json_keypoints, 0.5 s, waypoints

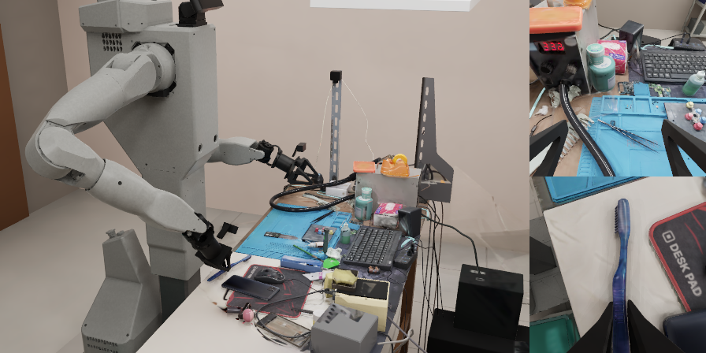R 319 -280 25, 21 51 -83, 94 -35 2, 13. L 439 250 146, 92 0 -39, 1 -100 2, 89. Camera 975 -1712 894, -33 88 -34, 94 35 0
{"right": {"points": [293.9, -341.3, 125.0, 303.3, -273.8, 24.8, 334.7, -285.4, 25.5]}, "left": {"points": [328.4, 249.9, 192.8, 439.5, 195.8, 146.8, 438.2, 305.1, 145.0]}}

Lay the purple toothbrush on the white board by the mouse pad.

{"right": {"points": [293.6, -341.4, 124.2, 293.8, -270.3, 23.9, 344.1, -289.1, 25.0]}, "left": {"points": [327.7, 249.3, 190.9, 438.7, 195.2, 144.8, 437.5, 304.5, 143.1]}}
